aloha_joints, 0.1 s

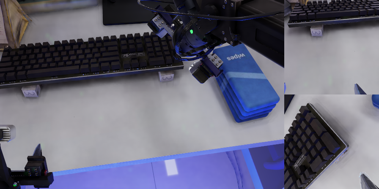R joints 15 109 91 -40 6 70, 472 -195 121, 51 3 -86, -72 -53 -44, 86. L joints -35 78 24 26 -20 -9, 333 145 96, 86 -19 -48, -22 -98 -1, 79. Camera 70 -27 611, 53 -12 -84, -23 -97 0
[-0.606, 1.361, 0.425, 0.446, -0.356, -0.164, 0.92, 0.263, 1.895, 1.583, -0.697, 0.107, 1.216, 0.99]

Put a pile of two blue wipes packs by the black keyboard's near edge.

[-0.606, 1.361, 0.425, 0.446, -0.356, -0.164, 0.93, 0.222, 1.814, 1.467, -0.622, 0.092, 0.980, 0.99]
